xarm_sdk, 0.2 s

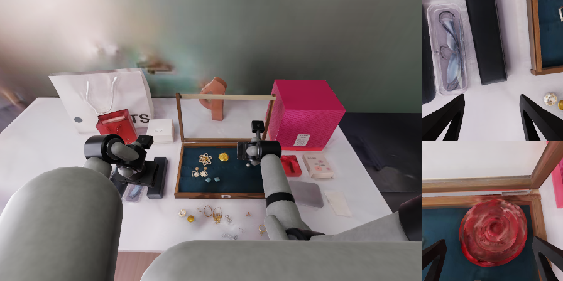R 614 -97 51, 66 1 -75, -1 -100 -2, 89. L 431 270 123, 31 -4 -95, -14 -99 0, 56. Base. Camera 63 62 677, 70 1 -72, 1 -100 0
right.set_servo_cartesian([614.3, -97.0, 51.4, -178.6, -41.6, -1.6])
right.set_gripper_position(839)
left.set_servo_cartesian([431.3, 269.8, 122.8, 179.9, -18.4, -7.8])
left.set_gripper_position(526)
base.move(0.0, 0.0, 0.0)

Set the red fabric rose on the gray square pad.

right.set_servo_cartesian([620.7, -95.9, 41.4, -178.5, -41.5, -1.6])
left.set_servo_cartesian([431.3, 269.9, 122.8, 179.9, -18.5, -7.8])
left.set_gripper_position(524)
